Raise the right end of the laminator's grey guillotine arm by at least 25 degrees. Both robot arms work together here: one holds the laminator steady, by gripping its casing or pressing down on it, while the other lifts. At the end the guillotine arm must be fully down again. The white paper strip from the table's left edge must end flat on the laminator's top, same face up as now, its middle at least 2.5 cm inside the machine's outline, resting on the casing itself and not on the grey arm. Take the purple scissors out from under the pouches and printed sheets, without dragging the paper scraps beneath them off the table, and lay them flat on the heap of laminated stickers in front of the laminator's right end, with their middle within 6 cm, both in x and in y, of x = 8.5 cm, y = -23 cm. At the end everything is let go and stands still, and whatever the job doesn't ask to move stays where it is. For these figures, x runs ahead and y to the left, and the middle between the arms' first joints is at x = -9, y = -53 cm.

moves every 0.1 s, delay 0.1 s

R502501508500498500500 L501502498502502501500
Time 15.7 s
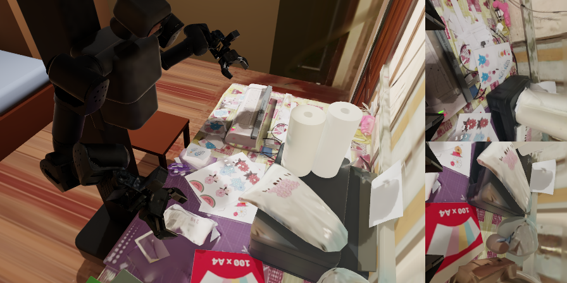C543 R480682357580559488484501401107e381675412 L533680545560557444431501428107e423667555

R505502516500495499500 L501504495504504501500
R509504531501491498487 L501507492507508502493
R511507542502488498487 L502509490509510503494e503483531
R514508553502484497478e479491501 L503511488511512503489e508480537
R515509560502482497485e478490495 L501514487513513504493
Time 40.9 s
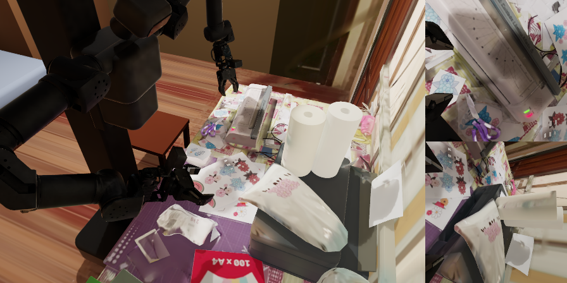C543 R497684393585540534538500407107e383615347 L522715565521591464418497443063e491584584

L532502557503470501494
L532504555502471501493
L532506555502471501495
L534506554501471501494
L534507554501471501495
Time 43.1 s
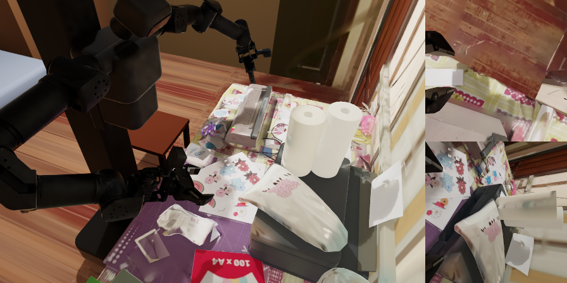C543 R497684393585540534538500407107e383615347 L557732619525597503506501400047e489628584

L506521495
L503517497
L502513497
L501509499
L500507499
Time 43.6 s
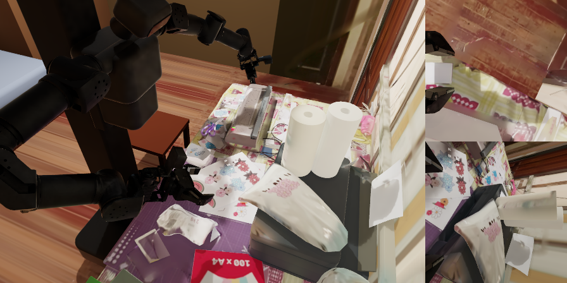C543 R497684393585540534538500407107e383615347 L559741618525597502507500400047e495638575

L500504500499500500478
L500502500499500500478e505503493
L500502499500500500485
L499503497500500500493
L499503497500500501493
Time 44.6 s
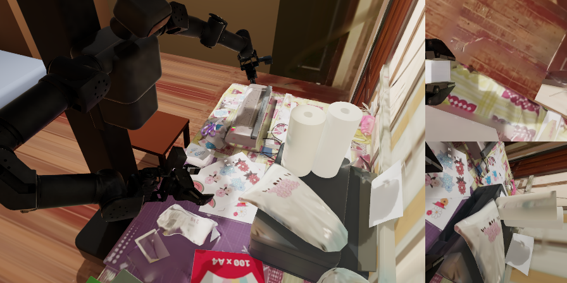C543 R497684393585540534538500407107e383615347 L560742618526597502508501400032e497639572

L499503497
L498503498
L498503497
L498503497
L498503497
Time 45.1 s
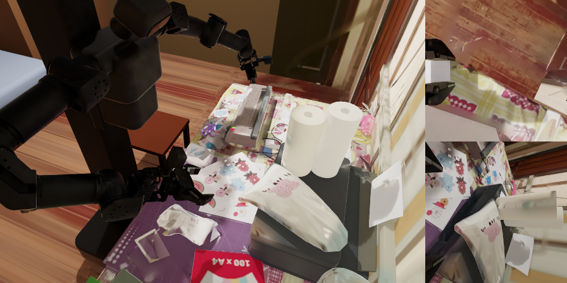C543 R497684393585540534538500407107e383615347 L560742618526596502507500400032e497639572

L498503497
L498503497
L498503497
L499503497
L498498499
L498494500
L497487503
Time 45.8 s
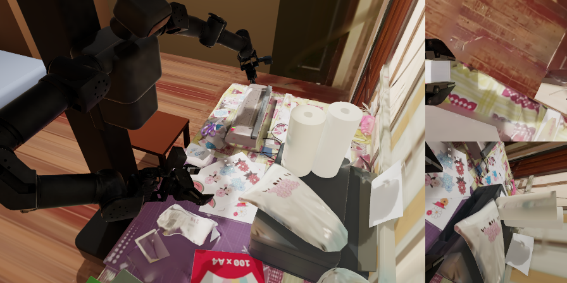C543 R497684393585540534538500407107e383615347 L560742618526597501507499400032e496638573

L498482506
L498476507
L498473505
L498465504
L498461502
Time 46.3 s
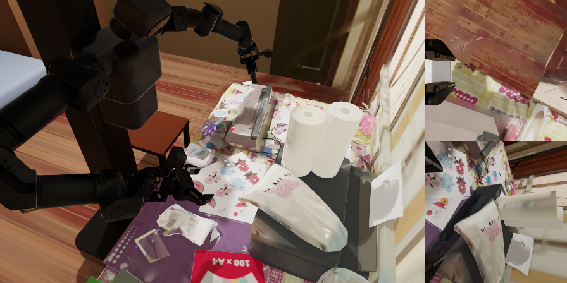C543 R497684393585540534538500407107e383615347 L560731618526596500508498400032e490629582

L498467490502491501500
L498478481502484501500
L495489482501489502500
L494496481502487503500
L496500484501488502500
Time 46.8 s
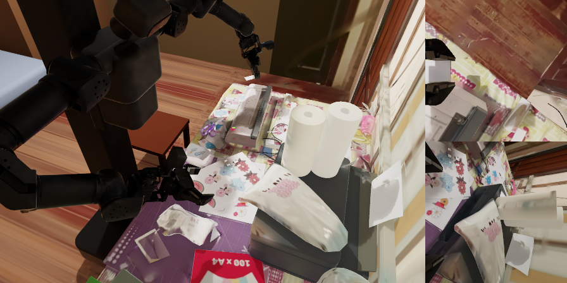C543 R497684393585540534538500407107e383615347 L560718610526596506528498404032e487612589

L496502475501484501500
L498501466501474501500
L494502457500474502500
L497503460500476501500e503495499
L499502462500478500500
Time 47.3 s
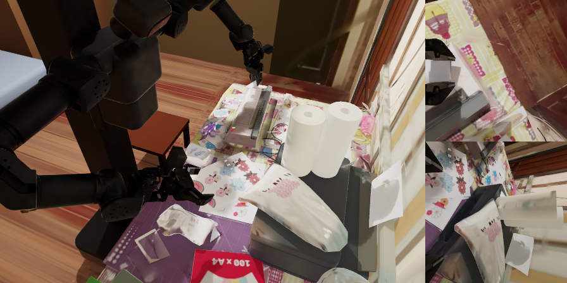C543 R497684393585540534538500407107e383615347 L559719595519597517566500425032e488607589

L499510475500486500500
L499519484499495500500
L502516494
L504509498
L504502500
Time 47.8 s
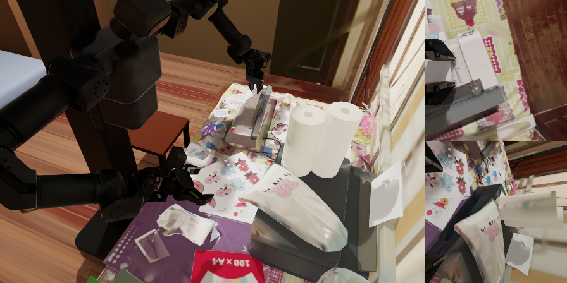C543 R497684393585540534538500407107e383615347 L557725586515597520578501438032e486616589

hold
hold
hold
L500500500500500500516
L500500500500500500516
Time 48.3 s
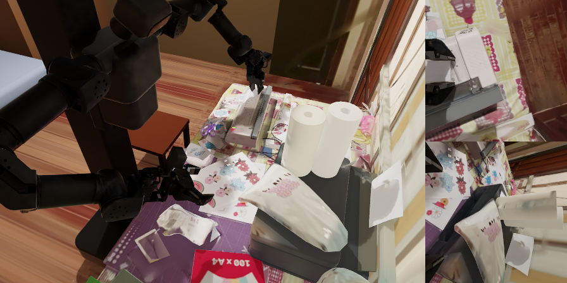C543 R497684393585540534538500407107e383615347 L558726586516597520578500438034e486617589

L500500500500500500511
hold
hold
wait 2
L501493501
L501487501
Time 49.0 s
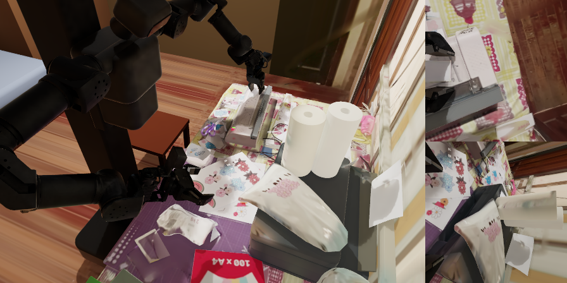C543 R497684393585540534538500407107e383615347 L558725586516597520579500438046e486615589

L499475498
L496467496501502500500
L488461489502508501513
L481460481502511501513
L480464479501510501516e493455494
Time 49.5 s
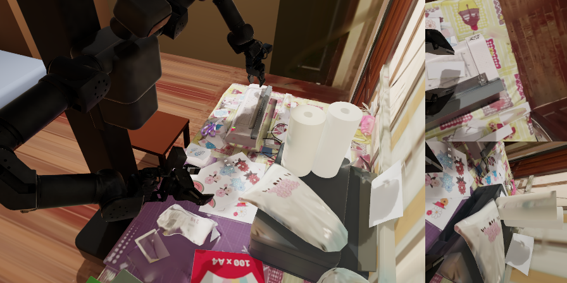C543 R497684393585540534538500407107e383615347 L556711581517597518575499434054e491593586

L483468481501508500510e485469499
L489477485500506500509
L495483490500504499505
L497492495
L498497498e495501503
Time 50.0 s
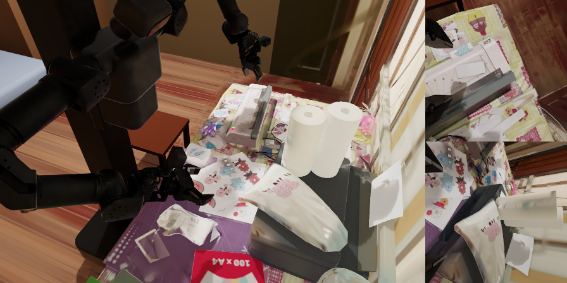C543 R497684393585540534538500407107e383615347 L549699574519597517567500426069e488579584

Le496504504
hold
hold
hold
hold
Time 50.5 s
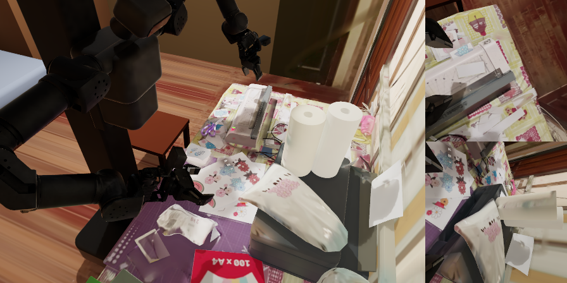C543 R497684393585540534538500407107e383615347 L549698574520597517567500426069e487579584

hold
hold
hold
hold
hold
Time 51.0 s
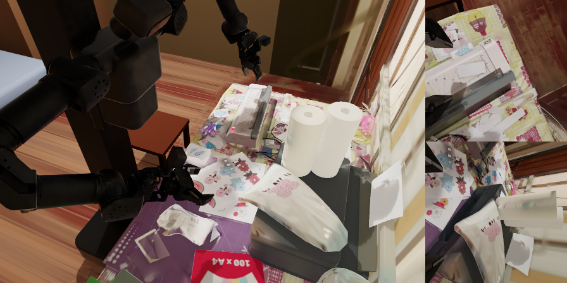C543 R497684393585540534538500407107e383615347 L549698574520597517567500425069e487579584

hold
hold
hold
hold
hold
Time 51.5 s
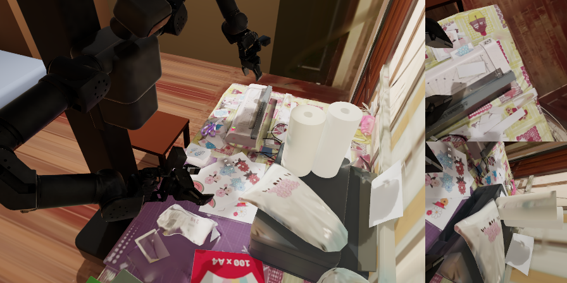C543 R497684393585540534538500407107e383615347 L549698574520597517567500425069e487579584

done
